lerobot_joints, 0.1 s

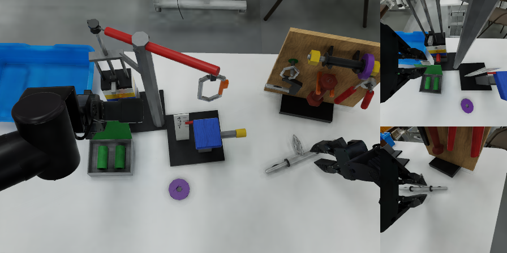R joints -14 -33 17 -58 -119 32 -38, 437 -326 44, 31 28 -91, -84 -37 -40, 29. L joints -56 46 -85 -100 -3 55 -38, 494 238 165, 32 2 -95, -95 -5 -32, 23. Camera 171 15 1012, 33 0 -94, 1 -100 0
{"right_j1.pos": -13.8, "right_j2.pos": -33.5, "right_j3.pos": 16.7, "right_j4.pos": -58.5, "right_j5.pos": -119.4, "right_j6.pos": 31.9, "right_j7.pos": -37.8, "right_grip.pos": 28, "left_j1.pos": -55.8, "left_j2.pos": 46.4, "left_j3.pos": -84.8, "left_j4.pos": -99.8, "left_j5.pos": -3.0, "left_j6.pos": 54.8, "left_j7.pos": -37.8, "left_grip.pos": 23}

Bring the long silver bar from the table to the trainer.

{"right_j1.pos": -19.7, "right_j2.pos": -30.5, "right_j3.pos": 20.2, "right_j4.pos": -48.9, "right_j5.pos": -116.1, "right_j6.pos": 33.0, "right_j7.pos": -33.1, "right_grip.pos": 28, "left_j1.pos": -50.9, "left_j2.pos": 49.3, "left_j3.pos": -77.6, "left_j4.pos": -106.9, "left_j5.pos": 3.3, "left_j6.pos": 62.3, "left_j7.pos": -32.3, "left_grip.pos": 34}
